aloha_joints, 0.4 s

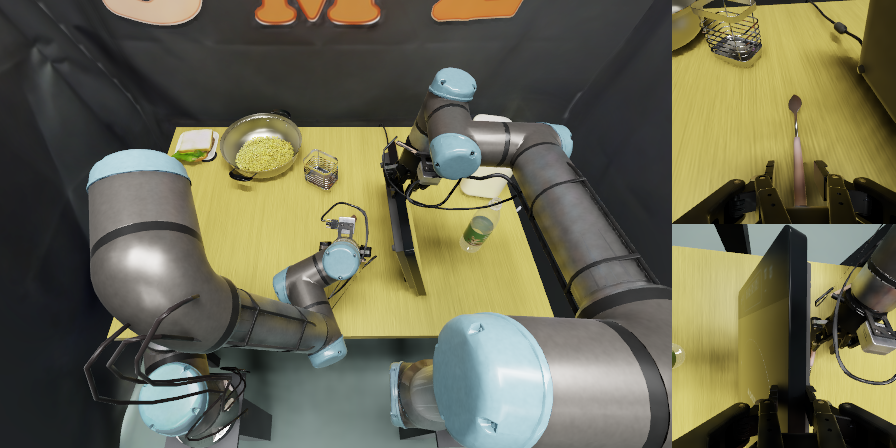R joints 87 -96 107 -101 -82 -5, 448 -158 260, 0 15 -99, -3 99 15, 30. L joints 21 -74 137 -171 -60 -236, 415 -30 51, 57 -7 -82, -13 -99 0, 45. Camera -91 11 956, 54 -1 -84, -1 -100 1
[0.360, -1.291, 2.394, -2.991, -1.044, -4.127, 0.52, 1.516, -1.669, 1.873, -1.767, -1.428, -0.079, 0.35]

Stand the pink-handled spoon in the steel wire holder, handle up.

[0.357, -1.244, 2.391, -3.036, -1.041, -4.131, 0.41, 1.516, -1.669, 1.873, -1.767, -1.429, -0.079, 0.00]
